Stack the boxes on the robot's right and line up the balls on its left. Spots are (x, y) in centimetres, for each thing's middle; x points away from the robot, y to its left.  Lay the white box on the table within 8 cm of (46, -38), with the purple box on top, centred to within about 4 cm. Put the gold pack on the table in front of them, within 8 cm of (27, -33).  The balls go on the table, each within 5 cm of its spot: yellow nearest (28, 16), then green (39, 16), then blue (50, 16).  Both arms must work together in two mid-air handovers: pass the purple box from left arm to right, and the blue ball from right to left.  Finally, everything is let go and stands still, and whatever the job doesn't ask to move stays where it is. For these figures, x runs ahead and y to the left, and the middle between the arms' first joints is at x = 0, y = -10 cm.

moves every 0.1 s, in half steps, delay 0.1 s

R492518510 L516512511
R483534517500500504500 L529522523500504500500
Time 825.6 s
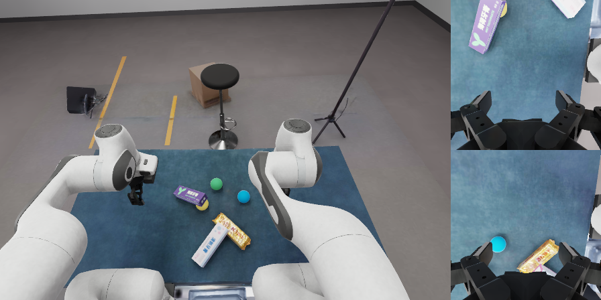C550 R542687361501600500505500400085e546602243 L417688357499600496503496400085e421600242

R471556529500500506500 L548538538
R460578534498500508500 L564552549500506498500
R454590538496500510500 L572560553500506498500
R454594540496502510500 L574562555
R454592542496502510500 L573560557498504498500
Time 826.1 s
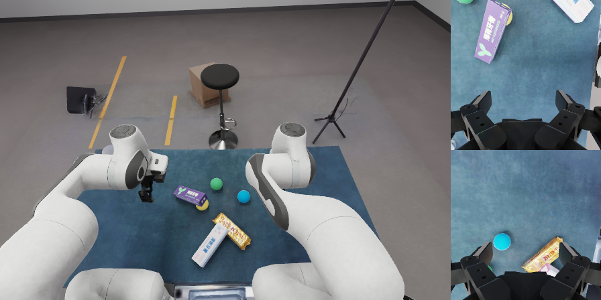C550 R538695366498600501506501400085e547599250 L425694363499600498498498400085e421598249

R454592542496502510500 L573558557498504498500
R452590542496502510500 L573558559498504498500
R452590542498502508500 L573558559498504498500
R452590542498500508500 L575558561
R454588542498500510500 L575558561498504498500
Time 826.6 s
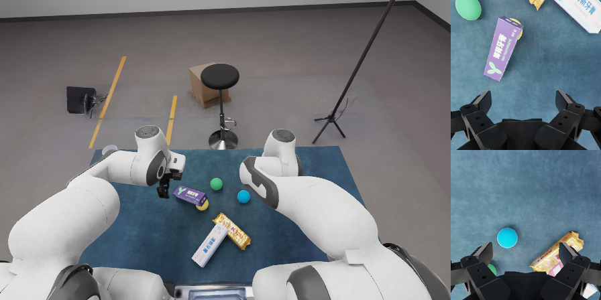C550 R531710373492600501505501400085e546594267 L437704372499600499493498400085e422594263

R456584542496500510500 L575560561
R458578542496498508500 L575560559500504498500
R464570542498498508500 L575562559500504498500
R466564540498498508500 L575562559500504498500
R470556535498498506500 L573562561498504498500
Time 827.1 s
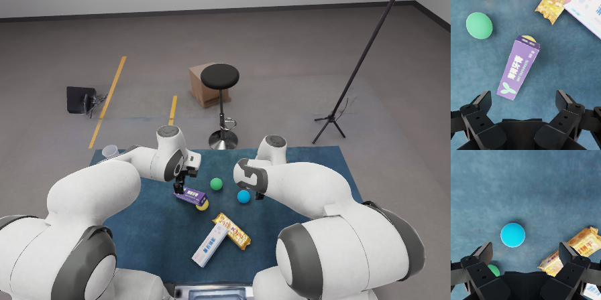C550 R525723379488599500504501400085e545593283 L450713381499600499489499401085e424593280

R475550531498498506500 L571562561500504500500
R477544527 L569562563500504500500
R479538525 L571564563500506500500
R481534521 L569562561
R481532519500498504500 L567560559500504502500
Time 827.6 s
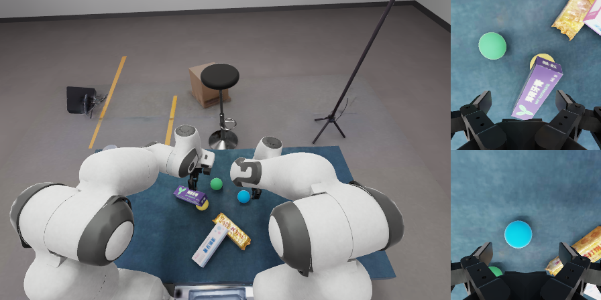C550 R522729383486599499504500400085e543594293 L462722390500600499485499401085e427596296

R481530517 L560554553500504502500
R483528517 L556550549
R483528515500498504500 L548544542502502500500
R483528515 L542538540
R483528515 L537534534502502500500
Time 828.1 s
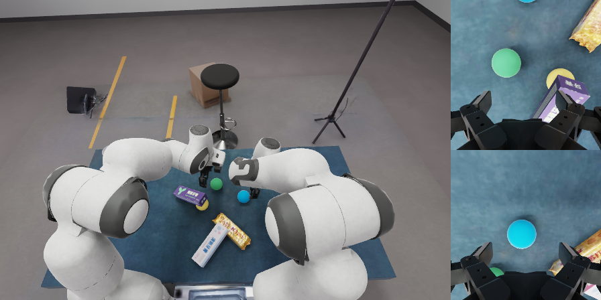C550 R520733385485599499504500400085e542595297 L471730397500600499481499402085e430600309

R483528515500500504500 L533530530
R485524513 L529526525
R487518511 L525524523
R490514510 L523522521
R490512508 L521522519502500500500
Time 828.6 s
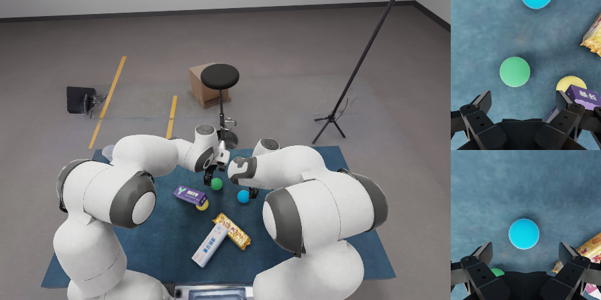C550 R519735386483599499504500400085e541596301 L476733401500600499480499402085e432603314

R490512508 L521522519
R490512506 L519522517
R492510506 L519522517
R496508504 L521522517502500500500
R498504502 L517518515
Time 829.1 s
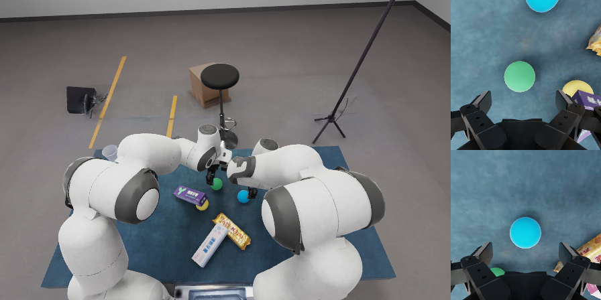C550 R518736386483598499504500400085e541596302 L478735403500600499479499402085e433605317

L513516513
L510512510
L508512508
L506510506
L506510506
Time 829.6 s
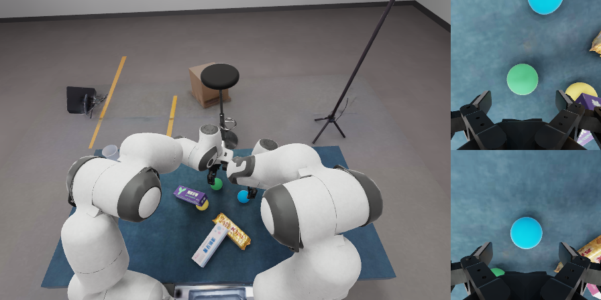C550 R518737387483598499504500400085e540596303 L479736404500600499479499402085e434606319

L506510504
L506508504
L504504502
hold
hold
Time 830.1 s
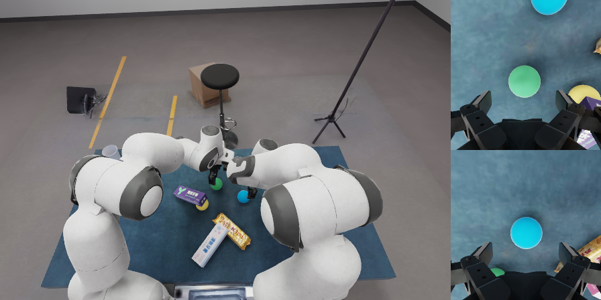C550 R518737387483598499504500400085e540596303 L480737405500600500479500402085e434607320

hold
hold
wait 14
R496520500 L498518498
R492540500 L498536496
R488558499 L500554496
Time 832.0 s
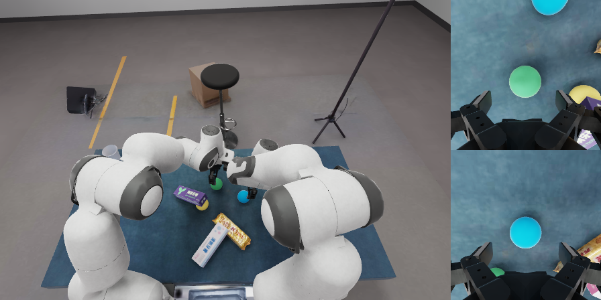C550 R518737386482598499504500400085e540596303 L480738405500600500479500402085e434607320

R488572503 L502568498
R488574505 L502570502
R490570510 L502568504
R491562512 L502558506
R491554516 L502550508
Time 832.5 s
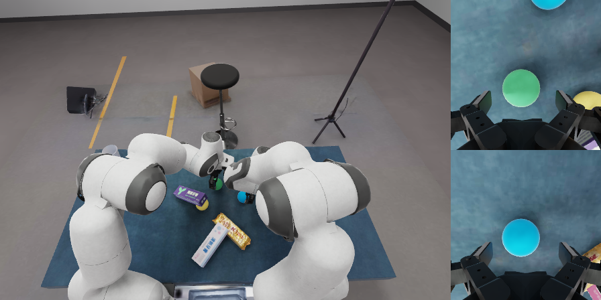C550 R516746384482598499504500400085e538599309 L480746403500600499479499402085e435610324

R491546518 L502542508
R491540520 L502538508
R491538520 L504534510
R493536520 L504534510
R493536520 L504532510
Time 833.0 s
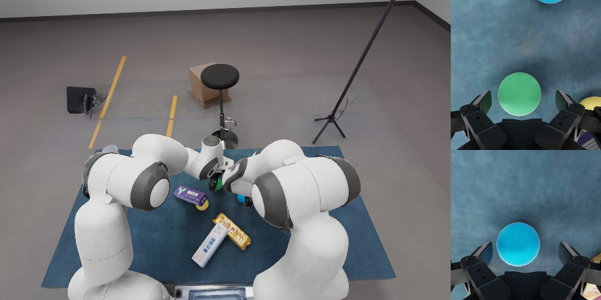C550 R515751384483598499504499400085e537601314 L480752403500600499479499402085e436613327

R493536520 L504534510
R493536520 L501534512
R495536520 L501534512
R495530520 L503528512
R497526520 L503522514
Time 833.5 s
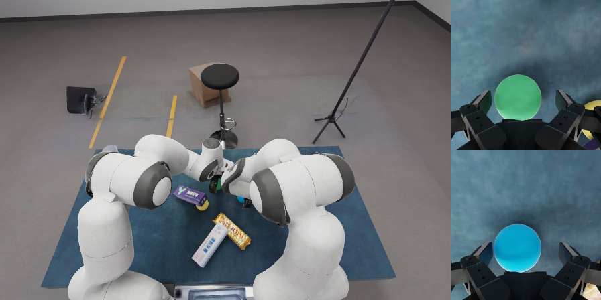C550 R514755384483598499504499400085e536602317 L480755403500600499479499402085e436614328

R499520520 L503518514
R499518520 L503516514
R499516520500498500460 L503514514502500500460
R499516520500498500460 L503516512502500500460
R499516516500498500460 L504514510500500500460
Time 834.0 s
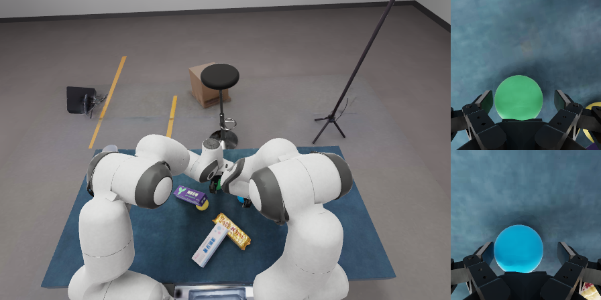C550 R514756384483598499504499400077e536603319 L480756403500600500479500402077e437615329

R501512512500500500460 L504512508500500500460
R502508506500500500460 L502506504500500500460
R500504502500500500460 L500504502500500500460
R500504500500500500460 L500504500500500500460
R500502500500500500460 L500504500500500500460
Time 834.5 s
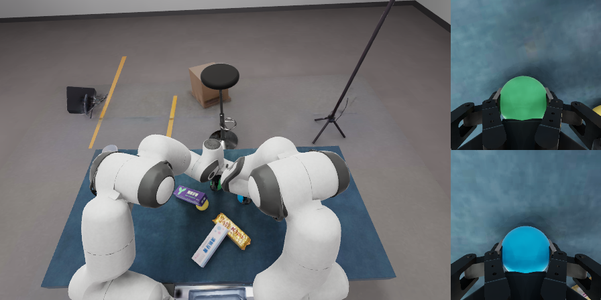C550 R514757386483598499504500400048e535604321 L480757404500600500479500402049e437616330

R500502498500500500460 L500502500500500500460
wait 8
R500478498 L498478498
R500456498 L498456498
R498444500504496504490 L498426498
R494432498508490508490 L496398496
R494426492509486512490 L494376490
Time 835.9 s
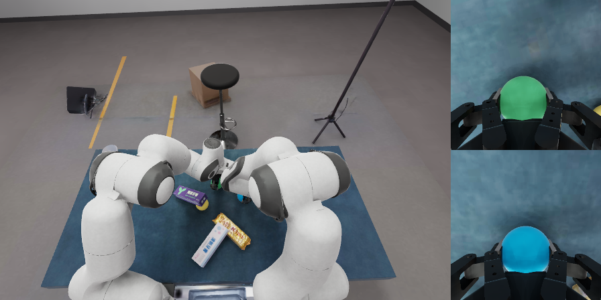C550 R513755388482598501505501400048e536604320 L480755406501600501479501402049e437615329

R489422485511482519490 L481368477
R485422479513476523490 L467368466
R485430475513478523490 L462390460494502500490
R477428475515474527490 L440414445494502500490
R469428477519470529490 L427434435494504500490
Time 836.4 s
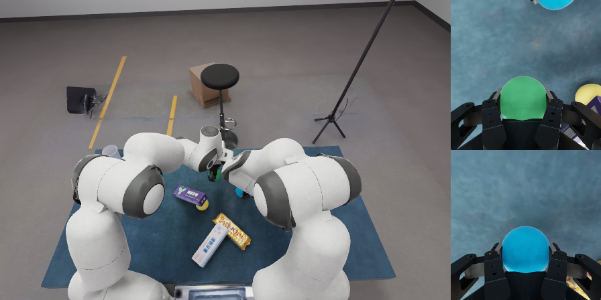C550 R511747390471595507516512402048e538601314 L478738407500600503480503402049e434607320

R461426478523466533490 L413456424492504500490
R455424480524464535490 L407468422492504500490
R449426482526462535490 L405476422494504500490
R447428484526462535490 L405480424
R443430485526462537490 L407482426
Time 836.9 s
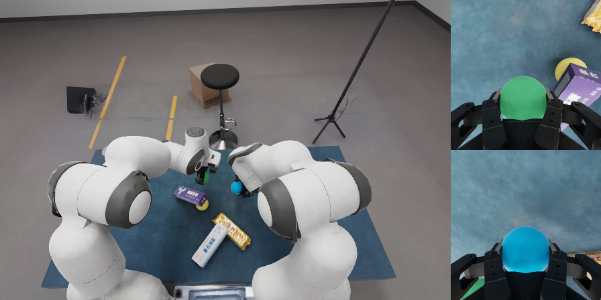C550 R504739390452587513531531410048e539598308 L463734400499600500480500402049e429602312

R440432489528462537490 L409482430
R438432493528462537490 L409484432
R438432497528464539490 L409484432
R438432497528464539490 L411484432
R440432499528464539490 L411484432
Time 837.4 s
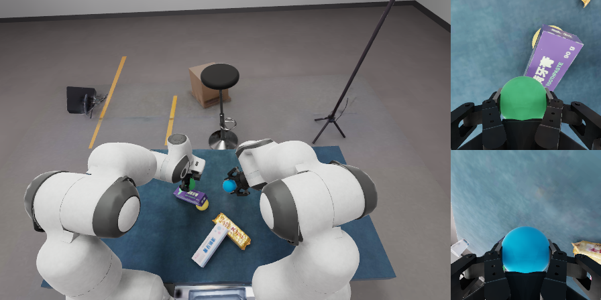C550 R494732389433573513541552425048e540597307 L447736391498600499480499402049e425598305

R444436499528464539490 L413484434
R444440499528464539490 L413486434
R450446502524468535490 L413486436
R454452502521472533490 L413488436
R460456500519474529490 L415494436
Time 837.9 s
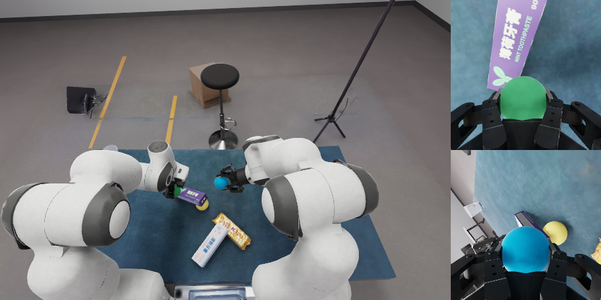C550 R484724389418556508543571445048e542598309 L430737383498600499480498402049e422596299

R464458498517476527490 L419500436
R468460499513480525490 L431516441
R472462497511482523490 L440528447
R476462497509484520490 L458536456
R478464495509484520490 L469544467
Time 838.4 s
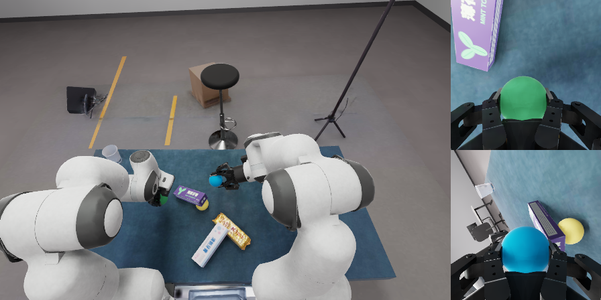C550 R479721390411546503540581457048e542600313 L416741376499600499480499402049e419595296

R478464495509486518490 L481544475
R480464493507484518490 L487544481
R480462493507484518490 L493540486
R480462493507484518490 L495534488
R486466491505488514490 L494528490
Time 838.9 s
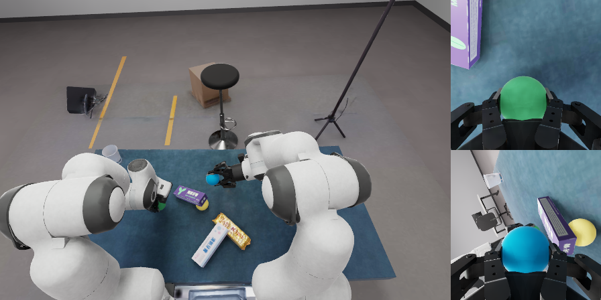C550 R475718391408540499537586464048e543601316 L413749373499600500480500402049e418597303

R492472490503490512490 L494522492
R495474488502492510490 L494518494
R497474486500492508490 L494516494
R497472488500492508490 L492514496
R497472488500494508490 L492514496
